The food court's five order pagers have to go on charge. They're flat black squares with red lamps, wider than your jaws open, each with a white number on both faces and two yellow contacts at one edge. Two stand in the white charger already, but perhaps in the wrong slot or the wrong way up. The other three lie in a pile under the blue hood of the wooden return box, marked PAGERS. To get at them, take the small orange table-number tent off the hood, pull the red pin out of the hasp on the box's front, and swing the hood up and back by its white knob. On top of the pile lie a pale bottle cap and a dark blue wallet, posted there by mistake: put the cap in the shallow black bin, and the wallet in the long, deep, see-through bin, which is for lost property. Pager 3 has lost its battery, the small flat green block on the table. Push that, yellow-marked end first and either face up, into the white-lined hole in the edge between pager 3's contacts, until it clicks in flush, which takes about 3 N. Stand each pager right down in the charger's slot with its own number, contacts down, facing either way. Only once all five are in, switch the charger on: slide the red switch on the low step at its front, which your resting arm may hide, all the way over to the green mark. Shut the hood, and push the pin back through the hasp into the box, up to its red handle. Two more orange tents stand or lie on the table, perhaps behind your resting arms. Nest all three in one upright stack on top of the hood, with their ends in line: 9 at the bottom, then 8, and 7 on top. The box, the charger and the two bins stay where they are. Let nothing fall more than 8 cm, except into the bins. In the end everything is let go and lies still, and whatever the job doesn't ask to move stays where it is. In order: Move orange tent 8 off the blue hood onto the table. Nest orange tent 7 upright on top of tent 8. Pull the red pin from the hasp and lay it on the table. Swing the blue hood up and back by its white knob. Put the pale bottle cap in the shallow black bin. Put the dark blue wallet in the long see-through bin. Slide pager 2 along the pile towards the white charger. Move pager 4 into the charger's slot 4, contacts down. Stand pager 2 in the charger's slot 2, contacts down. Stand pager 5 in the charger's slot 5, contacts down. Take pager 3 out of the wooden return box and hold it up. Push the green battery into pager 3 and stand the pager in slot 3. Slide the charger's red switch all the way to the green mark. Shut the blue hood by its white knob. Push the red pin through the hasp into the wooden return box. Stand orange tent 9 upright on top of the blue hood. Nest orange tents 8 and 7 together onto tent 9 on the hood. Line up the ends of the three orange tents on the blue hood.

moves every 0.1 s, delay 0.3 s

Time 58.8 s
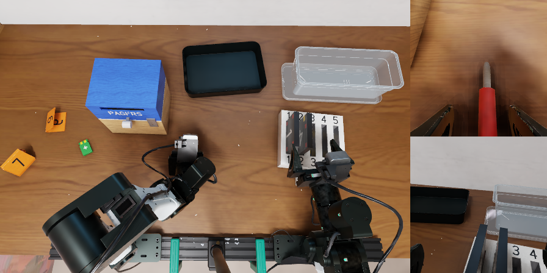C571 R566652298490509599599497510092 L485692307500561579600507495045

L481460496503500492500
L472475494499500495500
L478489493497502498500
L481487495498504497500
L476486494497505498500
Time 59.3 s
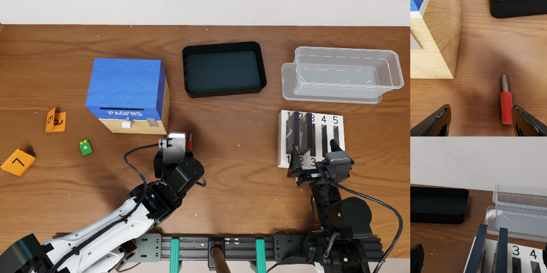C571 R566652298490509599599497510092 L476677304499560580600504498048

L470483493497505498500
L485486496499506498500
L482481501501508499500
L471474506501508499500
L464464514504508499500
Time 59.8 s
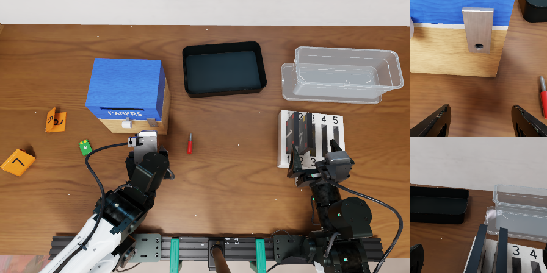C571 R566652298490509599599497510092 L462670302498561579600502501048

L472456523508512499500
L493468527508514500500
L508484526505515500500
L515496521502513499500
L511495519503508498500
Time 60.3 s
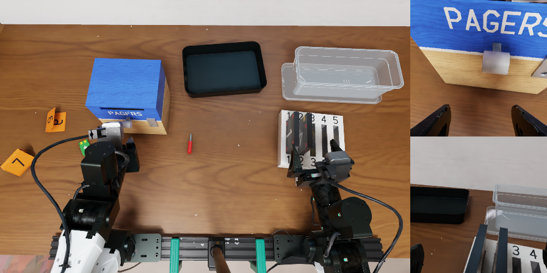C571 R566652298490509599599497510092 L443662307494558581600503505048

L509490515504506498500
L507490513504504498500
L507490512504504498500
L506491513504503498500
L506492513504503498500
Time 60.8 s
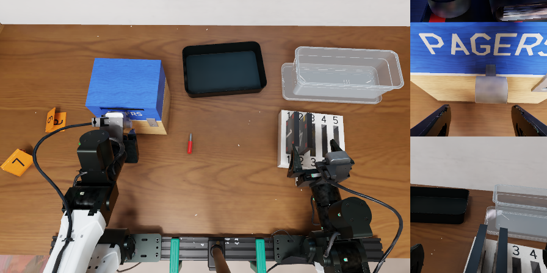C571 R566652298490509599599497510092 L446666313501560580600503497048

L506493513503503498500
L506493511503503498500
L506491509503503498500
L506489508504503498500
L506488507504503498500
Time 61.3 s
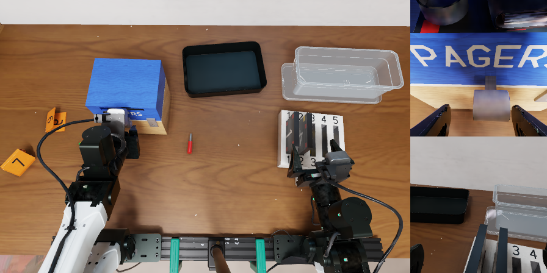C571 R566652298490509599599497510092 L446668316501560580600503496048

L506489506503503498500
L506489505503503498500
L506489506503503498500
L506489506503502498495
L504490505503502499495
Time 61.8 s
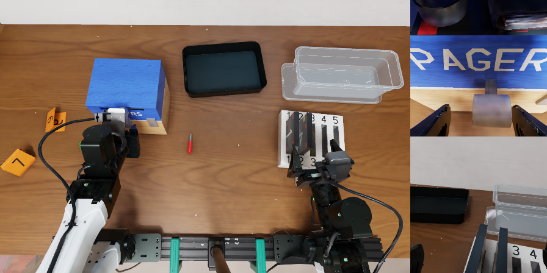C571 R566652298490509599599497510092 L446667316502559580600503496048

L503493503502501499490
L502497502501501499490
L501498501501500500490
L501498500500500500490
L500499500500500500490
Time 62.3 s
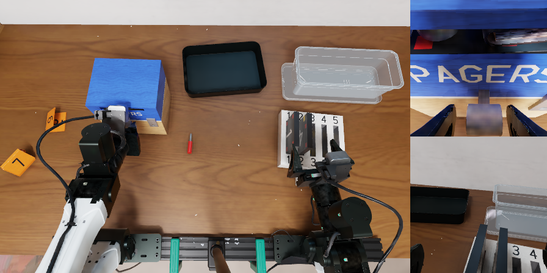C571 R566652298490509599599497510092 L447665317504558582600502494036

L499499500500499500490
L500501499499500500490
L500501499499500500490
L500501499500500500495
L500501499500500500495
